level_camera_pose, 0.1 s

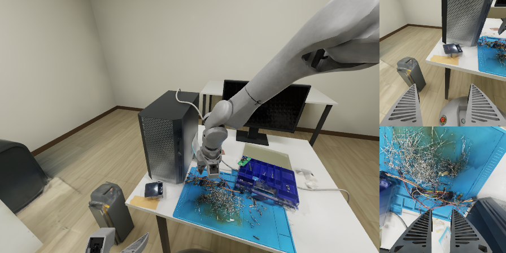R 80 555 536, 0 93 36, -100 3 -6, 46. L -209 574 261, -2 65 76, 100 1 2, 119. Base. Camera 641, 0 50 87, 100 0 0
R520639384500593536400503494046 L448643315498565576600501502119 B500500500

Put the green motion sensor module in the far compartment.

R518640384499593536400502491046
